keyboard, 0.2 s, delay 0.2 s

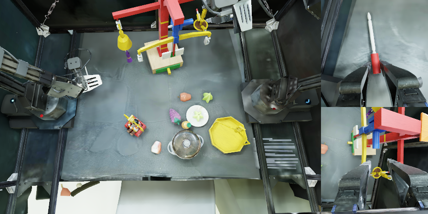R 127 416 396, -57 78 28, -28 -50 82, 28. L -341 814 372, -15 82 55, 95 -2 30, 13. Camera 828, 0 96 29, 100 0 0

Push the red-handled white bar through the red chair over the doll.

R> a9 f19 s19 k1 e2 l1 x11 L> d2 r19 s3 k1 e2 x13
